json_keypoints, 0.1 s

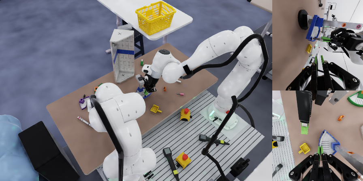R 361 16 98, 6 34 -94, 99 -14 1, 6. L 317 106 100, -37 -90 -25, 19 -33 92, 18. Camera -274 578 1171, 50 -38 -78, -60 -80 0
{"right": {"points": [353.4, -24.3, 211.2, 347.6, 18.1, 98.3, 373.5, 14.4, 98.6]}, "left": {"points": [360.8, 213.9, 130.5, 320.6, 99.9, 118.1, 313.3, 112.7, 82.8]}}

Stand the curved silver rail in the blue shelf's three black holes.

{"right": {"points": [352.9, -24.2, 206.1, 350.3, 17.5, 93.2, 370.5, 14.7, 93.5]}, "left": {"points": [360.8, 213.9, 130.5, 320.5, 99.9, 118.1, 313.2, 112.8, 82.7]}}
